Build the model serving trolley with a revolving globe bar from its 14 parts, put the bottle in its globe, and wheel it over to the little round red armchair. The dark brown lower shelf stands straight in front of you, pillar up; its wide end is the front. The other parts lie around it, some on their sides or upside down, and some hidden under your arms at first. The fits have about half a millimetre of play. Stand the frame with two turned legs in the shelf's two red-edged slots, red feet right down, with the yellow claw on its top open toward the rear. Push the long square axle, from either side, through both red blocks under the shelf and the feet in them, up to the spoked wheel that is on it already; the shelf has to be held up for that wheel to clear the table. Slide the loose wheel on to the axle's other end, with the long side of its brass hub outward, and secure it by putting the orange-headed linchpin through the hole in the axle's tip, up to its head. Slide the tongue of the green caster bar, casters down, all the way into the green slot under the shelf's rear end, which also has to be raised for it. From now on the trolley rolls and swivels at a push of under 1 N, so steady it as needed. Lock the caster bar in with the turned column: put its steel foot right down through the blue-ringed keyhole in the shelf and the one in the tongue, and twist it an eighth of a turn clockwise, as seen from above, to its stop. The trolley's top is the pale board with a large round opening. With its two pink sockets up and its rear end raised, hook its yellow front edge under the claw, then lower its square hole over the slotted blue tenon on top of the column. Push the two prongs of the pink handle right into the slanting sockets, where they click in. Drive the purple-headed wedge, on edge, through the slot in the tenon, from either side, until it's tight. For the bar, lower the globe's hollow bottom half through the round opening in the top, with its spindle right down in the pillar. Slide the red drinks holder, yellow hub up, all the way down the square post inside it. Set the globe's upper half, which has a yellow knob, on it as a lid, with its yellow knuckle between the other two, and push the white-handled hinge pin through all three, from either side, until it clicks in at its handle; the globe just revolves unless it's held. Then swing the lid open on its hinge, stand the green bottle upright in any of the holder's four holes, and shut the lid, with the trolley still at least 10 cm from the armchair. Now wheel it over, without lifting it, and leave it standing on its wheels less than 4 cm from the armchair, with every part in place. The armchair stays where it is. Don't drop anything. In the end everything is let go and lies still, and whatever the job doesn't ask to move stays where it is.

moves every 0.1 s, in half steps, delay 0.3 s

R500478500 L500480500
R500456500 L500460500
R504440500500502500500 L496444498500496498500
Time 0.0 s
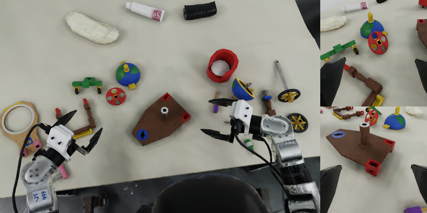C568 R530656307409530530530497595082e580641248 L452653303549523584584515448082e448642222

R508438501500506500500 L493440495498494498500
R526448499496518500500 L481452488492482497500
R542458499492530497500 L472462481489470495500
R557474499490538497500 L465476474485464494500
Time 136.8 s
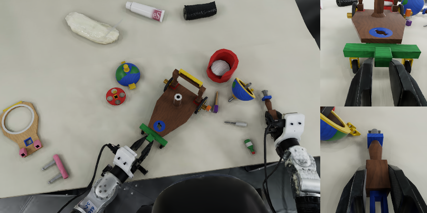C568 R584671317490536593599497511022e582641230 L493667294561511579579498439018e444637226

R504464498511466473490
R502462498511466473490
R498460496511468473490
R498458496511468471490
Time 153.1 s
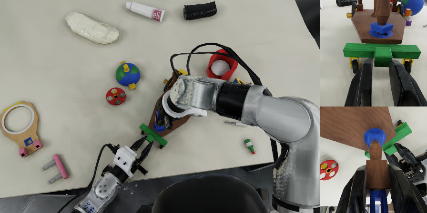C568 R498651302465594494514499401022e546584281 L493667294561511579579498439018e444637226

R500508500
R500508500
R500508498
R500506498
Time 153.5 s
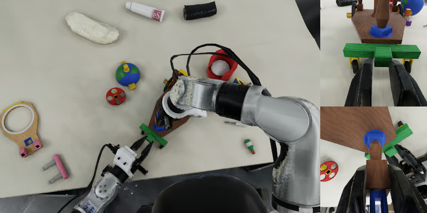C568 R498651302465594494513499401022e546585281 L493667294561511579579498439018e444637226

R500508498
R500508498
R500506498
R500506498
R500506498
R500506500500514500490
R502506500500530500490
R504506498498542498490
R504506496498544498490
R504504496498546498490
R504506496498546498490
R504506496496546498490
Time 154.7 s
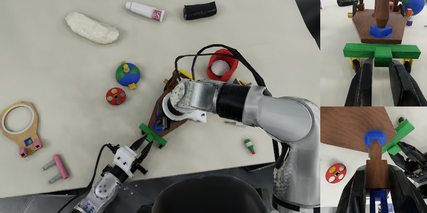C568 R498652303464593501497500400022e546584281 L493667294560512579580498440018e444637226

R506504497496544498490
R506504497498544498490
R504504496498542498490
R506504497496538500490
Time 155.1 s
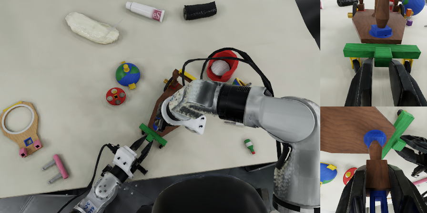C568 R498652303466593511469500405022e547584281 L493667294560512579580498440018e444637226

R506504497496534500490
R504504496498528500490
R504506496498524500490
R504504496498516498490
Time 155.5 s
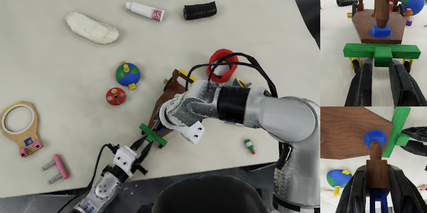C568 R498652303469594518450500414022e547584281 L493667294560512579579498439018e444637226

R504504498498508498490
R504506498
R504504498
R504504498
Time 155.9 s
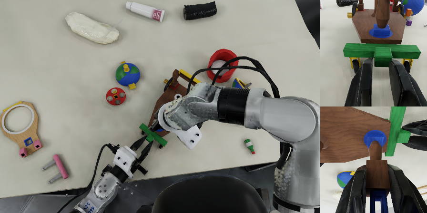C568 R498652303472593522438500422022e547584281 L493667294560512579579498439018e444637226

R504504496
R504504498
R502504496
R502504498
R502504498498500500490
R502502498498500500525 L500500500500500500524
R502502498498500500525 L500500500500500500524
R502502500500500500519 L500498502500500500518
L498494504
L498494504
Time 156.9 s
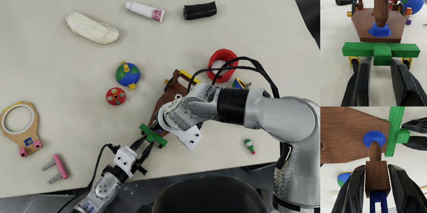C568 R498652303472594522437499423035e547584281 L493667293561513578579498439029e444637226

L498494504
L500494502
R509478493 L489484489
R518458486 L481476476
R525446477498504504500 L477474473502486498500
R524448471495506507500 L482476480504472498500
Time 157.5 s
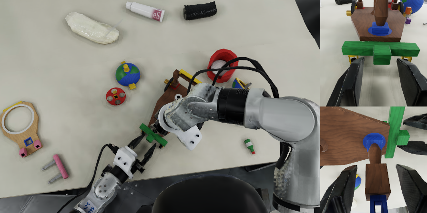C568 R499652303472594521437499423046e548584280 L493667293561513578579498438039e443637225

R515468472490516519500 L481480488504462498500
R505488474487522527500 L475482493504460500500
R496498479484526530500 L462486498502458502500
R494498481484526530500 L456486499500458502500
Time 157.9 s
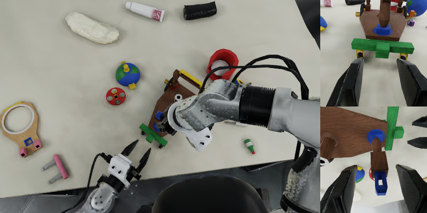C568 R503643300470593522434496425046e554579278 L489664289552513584585497448039e441633221

R492498483484526532500 L444486499500456502500
R492498483482526532500e544530499 L436488499498456500500
R492498483482524532500 L426490497498458500500
R490494485484522530500 L418492498498460500500
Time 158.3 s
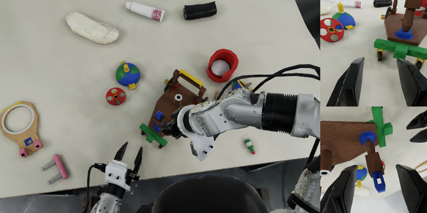C568 R504642297458588521424478438046e563581276 L482662288528513595596498472039e442633216

R489492489489514523500 L434494498498470500500
R489494489490512521500 L434494498498474500500
R491496489488514521500 L428498496496474500500
R493498487487516523500 L418500495496470500500e500486482
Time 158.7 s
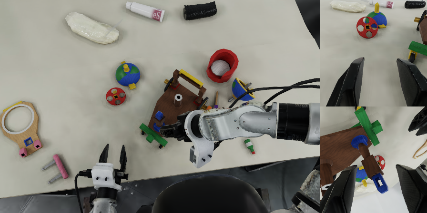C568 R504643295446582520421459454046e570586276 L469660288503515599600498497039e441630213

R491498487487514523500 L414502492496470500500e500488480
R491496489488514521500 L410502492496472500500
R491496489486514520500 L410504492496474502500
R493496491490510515500 L436502493498482502500
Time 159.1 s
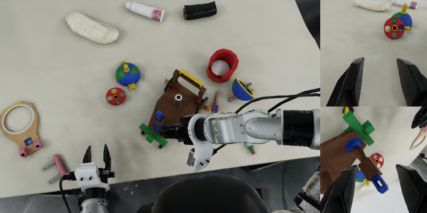C568 R504643294438576520423447465046e573588275 L456660287487517598599497514039e440628211

R493498491490510517500 L437506489498484502500
R493498489488512519500 L427508486496482502500
R495498489486514520500 L411510484496478502500
R495496491490508515500 L435506486496484502500
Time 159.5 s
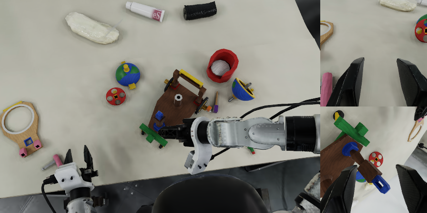C568 R503643293433571521426437475046e576591274 L443660286474519595596497527039e440625209

R493496491490508515500 L435506484498484502500
R493498491488510519500 L428510482496484502500
R495498489485514522500 L412514478496480502500
R495496491490510515500 L436510482496486502500
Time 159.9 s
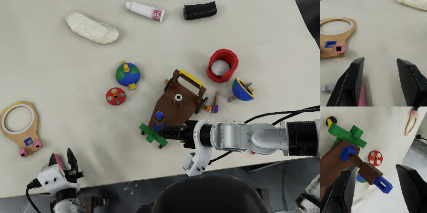C568 R503644292428566522431429485046e578593274 L432662284464521591593497537039e439623209

R493496491490510515500 L438510483496486504500
R493498491490510517500 L440512481496488502500
R493500489488508517500 L436514478496486504500
R495496491490506515500 L446510482496488502500
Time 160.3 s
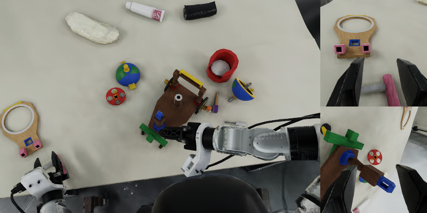C568 R503644292424560524438422496046e579595273 L421664281457523587589497545039e439623209

R495496491493504511500 L459508485496492502500
R495496491493506511500 L465508492496494502500
R495498491493506511500 L468506496498494504500
R495498489493504511500e508520497 L470508497498494504500e506514499
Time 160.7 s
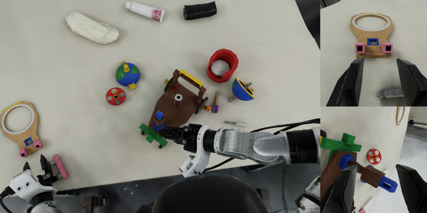C568 R502644291420555525444417504046e580597273 L413666279451524584586497551039e439624209

R495498489493504511500e509518495 L473510493496494504500
R495494491495502511500 L472508495496494504500
R495492493497502510500 L474504497498496504500
R495494491495504509500 L474506495498496504500
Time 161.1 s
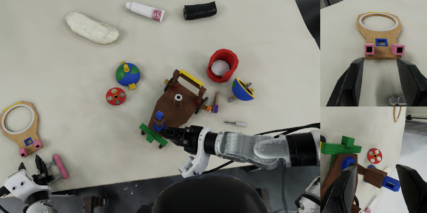C568 R503645291419552526449415511046e581599272 L409667279449525582585497553039e440625210

R495496491495502507500 L479506493496496504500
R495496491 L485504494
R495496491 L489502493
R495496491 L489500493
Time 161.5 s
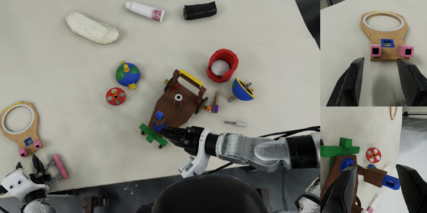C568 R502645291417549528453413514046e581601272 L406668280448525582584498554039e440627210

R495498491 L489500493
R497498494 L489500493
R496498496 L493498495
R496498496 L494498497
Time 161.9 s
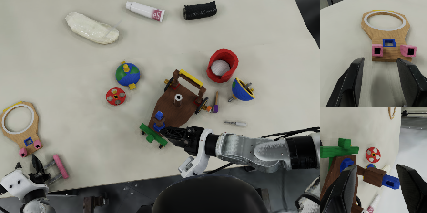C568 R502645291417548528454412515046e582601272 L406669280448525581584498555039e440627211

hold
hold
hold
hold
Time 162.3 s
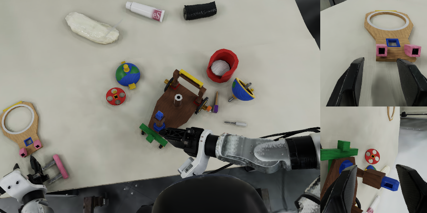C568 R502644290416547527455412515046e582602272 L405669279447526581583500555039e440627210

R502502498493508511500 L494502513
R502504496486516520500 L487504527502500500500
R502504496479520528500 L482508530
R500500500478522530500 L483516522
R500500502478522532500 L488516515
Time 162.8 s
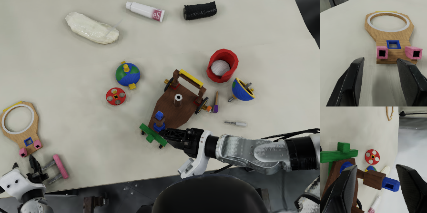C568 R502645289415545528459411519046e582603272 L404668281447525581583500555039e440627211

R500502502478522532500 L493514511
R502502502478522532500 L498512504
R503502506478522530500 L502508502
R505502507476520529500 L504506500500500500493
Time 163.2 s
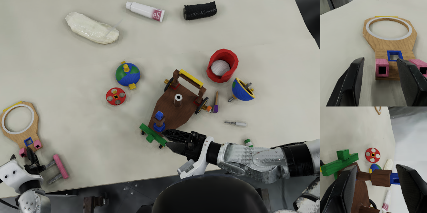C568 R502646289412534534479409536046e583608271 L401669285446524581583500555039e440630216

R503502506476520531500 L504504502500500500493
R503502506476520531500 L504502502500502500487
R503502506476520531500 L504500502500502500490
R507504507474518531500 L502500502500500500471
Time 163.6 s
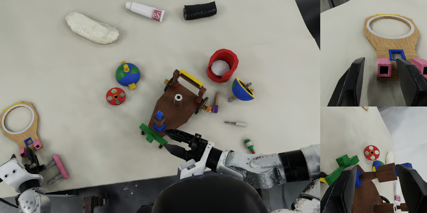C568 R503647289412523543502414550046e584614269 L400670286446525581583500556036e440630216

R507504507474518533500 L502500502500500500474
R507502509474516533500 L502500502500500500488
R505502509474516533500 L500500500500500500487
R507502511472516533500e500532480 L500498500500500500487
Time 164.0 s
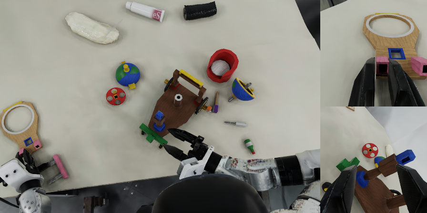C568 R503648290415514551524425561046e584619267 L400670286446525581583500555014e440631216

R507504511472514533500e500532480
R506500515472512533500
R504498515472510533500
R505500513470508533500
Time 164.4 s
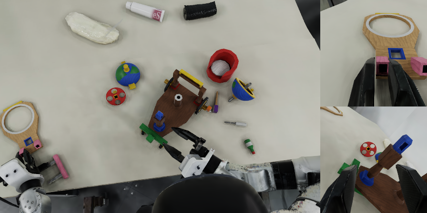C568 R504650292419507558544442569046e584624265 L401670286446525581583500555014e440631216

R505500513468506533500
R503500512466502532500
R501500512466500532500
R495498511469498527500
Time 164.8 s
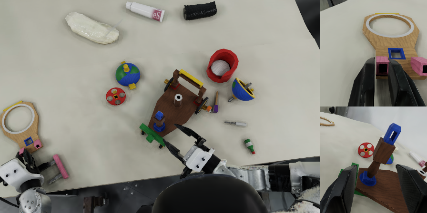C568 R505650294422502563558465573046e583628262 L401670286447525581583500555014e440631216

R491496511473496521500
R491498509478494518500
R493498505486496513500
R498498502493498505500
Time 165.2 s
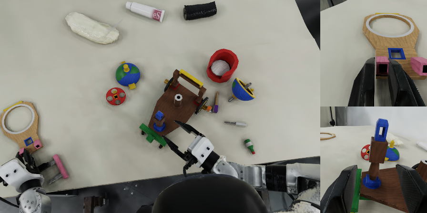C568 R505650296422501563563490577046e582630262 L401670286447525581583500555014e440631216

hold
hold
R498496498
R498496498
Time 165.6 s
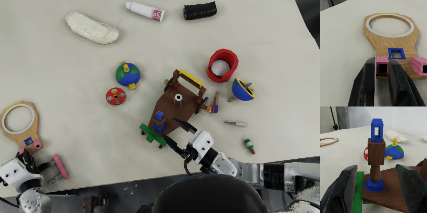C568 R504650298422501562562500578046e581631262 L401670286447525581583500555014e440631216

hold
hold
hold
hold
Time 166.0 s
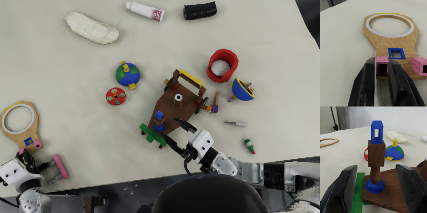C568 R504650298421501562562500579046e581630262 L401670286447525581583500555014e440631216

L504478504
L507454507
L530438538497504494490
L551436566495506487490
L560448573496508485490
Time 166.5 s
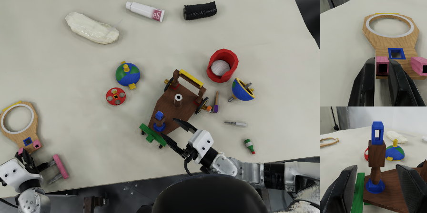C568 R504650298421501562562500579046e582630262 L400668286446525580583501555014e439628216

L555462563496508485490
L548464558495510487490
L532476540497506494490
L532476538497508494490
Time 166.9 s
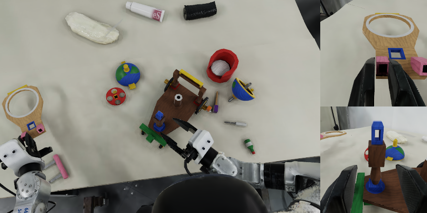C568 R504650298421501562562500579046e582630262 L408657296451530582586499552014e436620219

L537472545497510492490
L548466556495512489490
L534480536495508493490
L537484532493510493490
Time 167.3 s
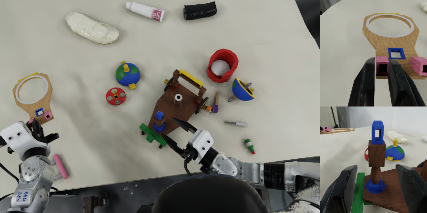C568 R504650298421501562562500579046e582630262 L413652303455534583587496549014e435617223

L542476539495514493490
L552464552497516492490
L534480534495510493490
L537484530495512493490
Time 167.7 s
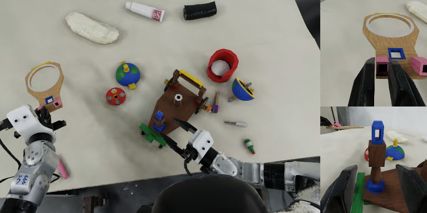C568 R504650298421501562562500579046e582630262 L421647312464538585591493542014e434616228

L546478534495516491490e506514531
L559466545497520490490e509516541
L539474531497514494490
L537470526498514496490
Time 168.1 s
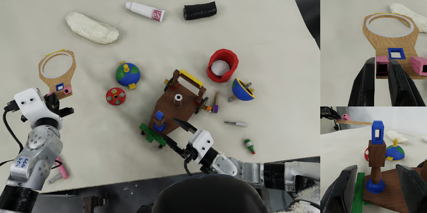C568 R504650298421501562562500579046e582630262 L429642319473541587594490534014e435616234

L551470526499520492490
L571462534499526488490
L550478522497518492490
L553480514497520492490
